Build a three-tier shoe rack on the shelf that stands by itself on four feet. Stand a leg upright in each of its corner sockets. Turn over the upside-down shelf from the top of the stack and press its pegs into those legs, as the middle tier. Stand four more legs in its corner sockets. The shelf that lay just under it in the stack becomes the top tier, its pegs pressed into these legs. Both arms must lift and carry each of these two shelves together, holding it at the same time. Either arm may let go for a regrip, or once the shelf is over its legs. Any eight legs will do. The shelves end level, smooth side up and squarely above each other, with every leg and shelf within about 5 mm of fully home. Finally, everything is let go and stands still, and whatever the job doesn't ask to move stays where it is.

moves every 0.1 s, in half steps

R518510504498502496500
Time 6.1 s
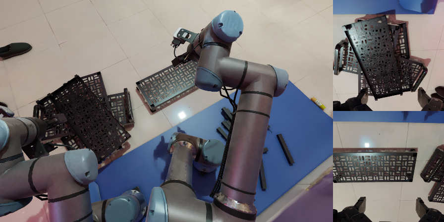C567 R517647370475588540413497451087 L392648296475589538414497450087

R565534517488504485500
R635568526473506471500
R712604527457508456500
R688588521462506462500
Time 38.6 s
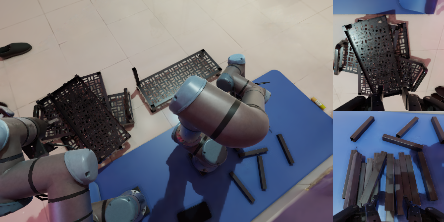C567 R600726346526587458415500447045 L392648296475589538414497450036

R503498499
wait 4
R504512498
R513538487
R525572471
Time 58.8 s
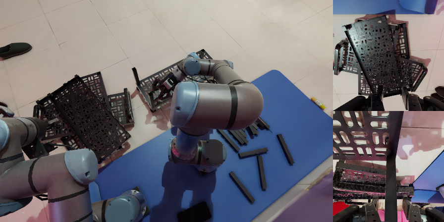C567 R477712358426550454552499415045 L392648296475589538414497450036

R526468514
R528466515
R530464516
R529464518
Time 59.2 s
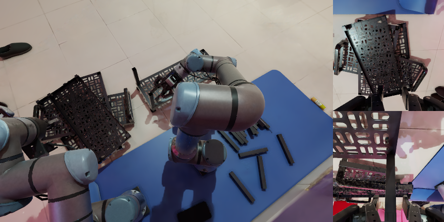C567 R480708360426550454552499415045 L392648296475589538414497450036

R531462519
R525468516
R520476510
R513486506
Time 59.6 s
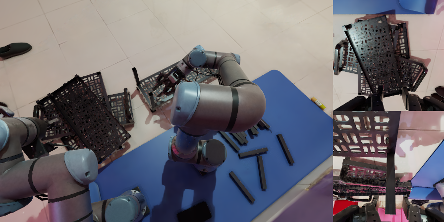C567 R483704362426550454552499415045 L392648296475589538414497450036

R508492503
R504496500
R504498500
hold
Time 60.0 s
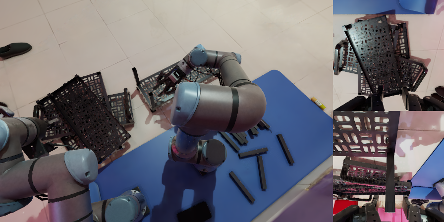C567 R484704362426550454552499415045 L392648296475589538414497450036

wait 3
R502502501
R515510502497502493500
R536520506492506486500
R562534510488510474500
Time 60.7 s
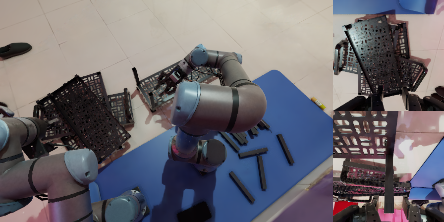C567 R486704363427551455551497414045 L392648296475589538414497450036

R590546514481516462500
R618560515477522450500
R646570519474528439500
R674578519471534430500
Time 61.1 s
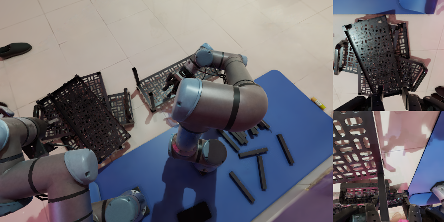C567 R497710364433559455544483412045 L392648296475589538414497450036

R699582518469542422500
R721582516467550413500
R742580510467558406500
R759574504467566402500
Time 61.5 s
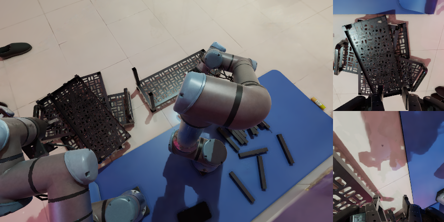C567 R525720367450576458514459410045 L392648296475589538414497450036

R702556501475552423500
R711548495476558421500
R719540486478562418500
R740534478478570411500
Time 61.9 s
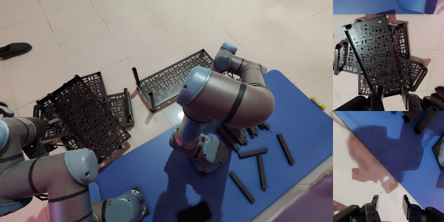C567 R548726367466585459481451415045 L392648296475589538414497450036

R755526466478576404500
R758516457482580401500
R749504448483580402500
R735494442486578409500
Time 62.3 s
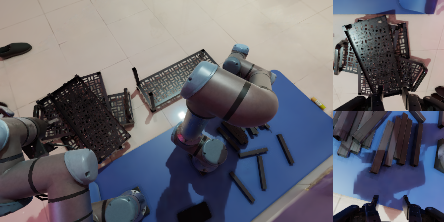C567 R582729362491590458434463435045 L392648296475589538414497450036

R712486440489572415500
R685480439491566424500
R657478442494556435500
R622480452495546447500
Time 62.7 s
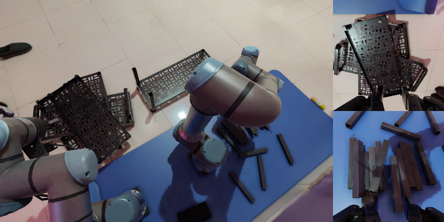C567 R606727355509589455410487458045 L392648296475589538414497450036

R587484463498532461500
R555490476499522476500
R530496486500512486500
R514498492500506493500
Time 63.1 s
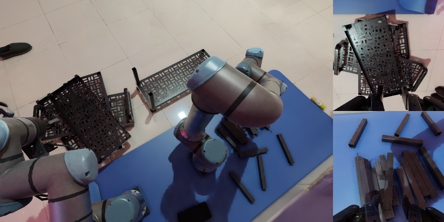C567 R614726352515587453405498468045 L392648296475589538414497450036

R507500497
hold
hold
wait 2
R505524489
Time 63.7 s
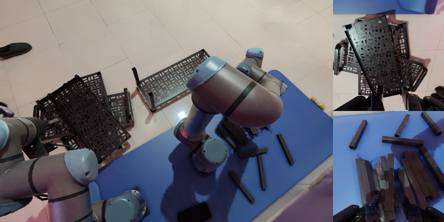C567 R615726352516587453405500469045 L392648296475589538414497450036

R516572463
R523616437500502500500
R524626428
R517600440
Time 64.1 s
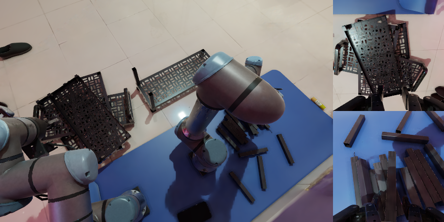C567 R617736346515587453405500469045 L392648296475589538414497450036

R509566459
R503536476
R500518488
R500508496
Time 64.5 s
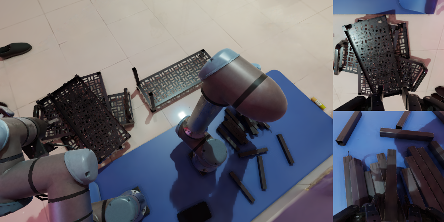C567 R618742342515587453405500470045 L392648296475589538414497450036

hold
hold
hold
hold
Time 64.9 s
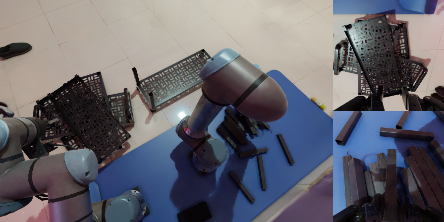C567 R618743342515587453405500470045 L392648296475589538414497450036

R500498500498500499460
R500498500498500499460
R500498500500500500460
hold
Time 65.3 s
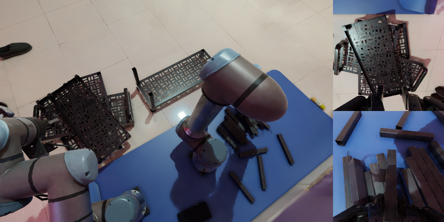C567 R618743342515586452405500470030 L392648296475589538414497450036

R499498502500500500463
R499500502500500500478
R499500502500500500478
R499500502500500500478
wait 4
R501488498
R501476498
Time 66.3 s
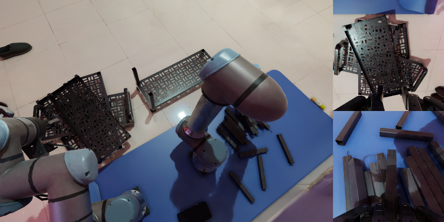C567 R618742342515586452405500470022 L392648296475589538414497450036

R501464498
R503456499
R502452501
R502450501
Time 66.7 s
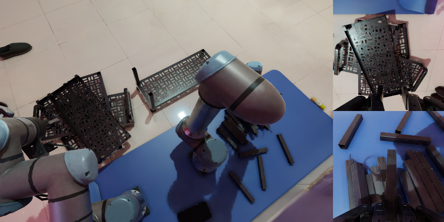C567 R618738342515586452405500470022 L392648296475589538414497450036

R501450498
R501456498
R501456498
R501456498
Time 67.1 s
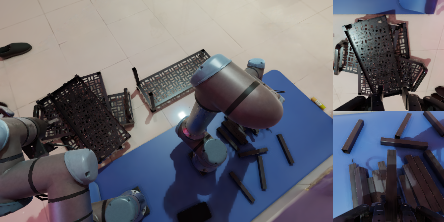C567 R618732342515586452405500470022 L392648296475589538414497450036

R501454498
R501452498
R501450498
R500450500
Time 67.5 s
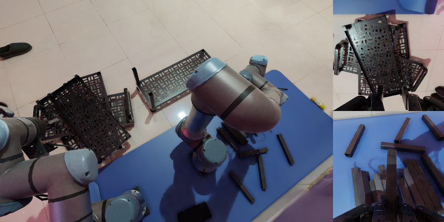C567 R618727342515586452405500470022 L392648296475589538414497450036

R500448500
R500454500
R500466500
R501478498
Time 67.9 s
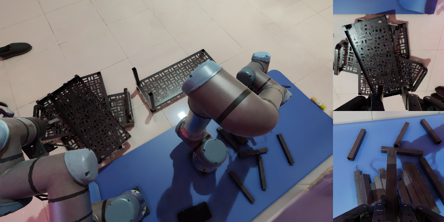C567 R618721342515586452405500470022 L392648296475589538414497450036

R501488498
R501494498
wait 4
R498502518504500500490
R493506564518500502490
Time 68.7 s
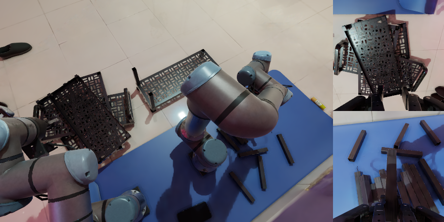C567 R618720342515587453405500470022 L392648296475589538414497450036

R481508632537498504490
R465508710559494508490
R444496774577488513490
R450494731564490511490
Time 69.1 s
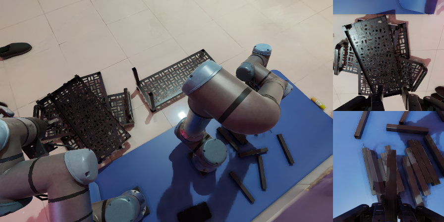C567 R615721363513595472405504468022 L392648296475589538414497450036

R432478755570486516490
R418464755569482517490
R431468700554486515490
R426462690552484516490
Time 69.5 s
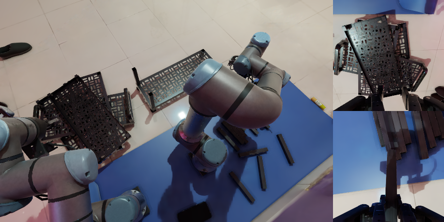C567 R607718392508600499407507464022 L392648296475589538414497450036

R438466648539486513490
R454476603530490509490
R470484566517494506490
R482492536510496504490
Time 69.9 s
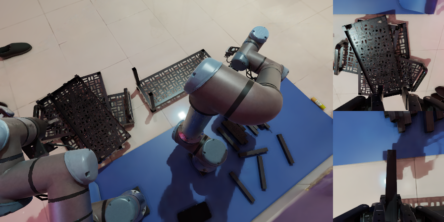C567 R601714405504599513408508461022 L392648296475589538414497450036

R490498520
R494500510
R496502507
R496502502
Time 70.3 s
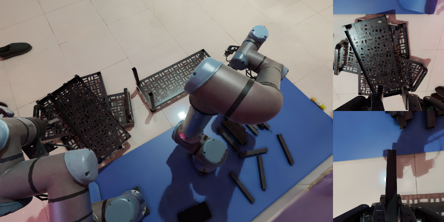C567 R600714407503599514409508461022 L392648296475589538414497450036

hold
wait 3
R498502511503500502490
R495502546513502506490
R486500598528502513490
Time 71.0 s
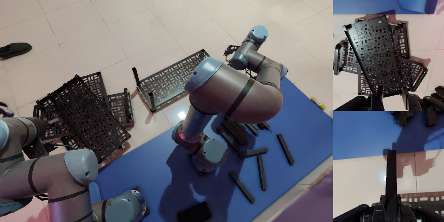C567 R600714409502599516408508461022 L392648296475589538414497450036

R475494657544500520490
R462484712559498530490
R446474749571494537490
R455476701558494532490
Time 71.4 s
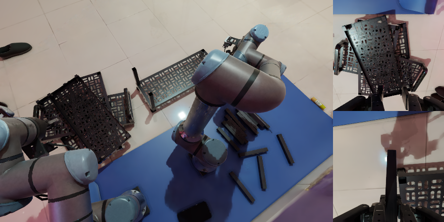C567 R596713432491592537408507462022 L392648296475589538414497450036

R442466706563490535490
R429456703565484539490
R417446705571480542490
R406440691571476545490
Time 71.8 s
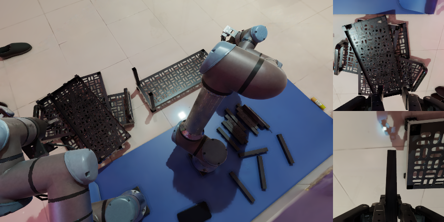C567 R588709457475576560409503459022 L392648296475589538414497450036

R405440663565472543490
R415448624555474537490
R433460585540478527490
R456474551527486517490
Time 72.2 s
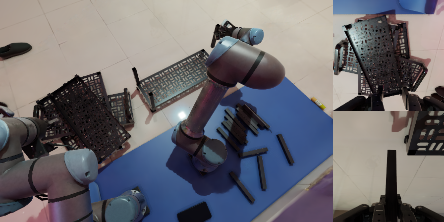C567 R577702474458555572414500450022 L392648296475589538414497450036

R475484529515492510490
R487492513508496505490
R496496507
R498498503
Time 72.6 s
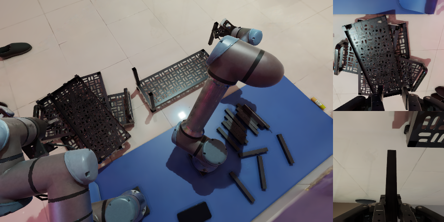C567 R575701476454550574415500448022 L392648296475589538414497450036

hold
hold
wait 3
R499502502496500500490
R495510508487500501490
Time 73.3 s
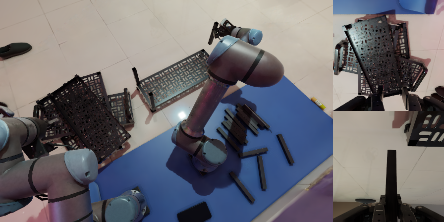C567 R575701476454550573415499447022 L392648296475589538414497450036

R488518516475500506490
R478526519463500510490
R467534519450500511490
R458538514442500513490
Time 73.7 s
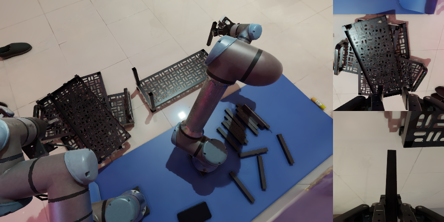C567 R573704479452558566415489448022 L392648296475589538414497450036

R452534505440500512490
R452528498446498511490
R459520493457498508490
R471514494471498505490
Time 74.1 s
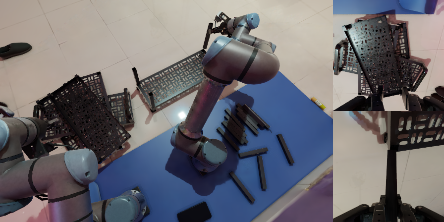C567 R568707479449568553416475452022 L392648296475589538414497450036

R483508494482500503490
R490504496490500501490
R497502498
hold
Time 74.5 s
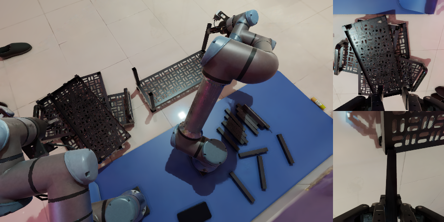C567 R566708479449571548416471453022 L392648296475589538414497450036

hold
hold
hold
hold
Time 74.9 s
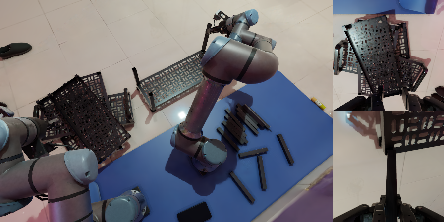C567 R566708479449572547416471454022 L392648296475589538414497450036

R498506499
R498512499
R500514500
R501518498
R501514498
R501512498
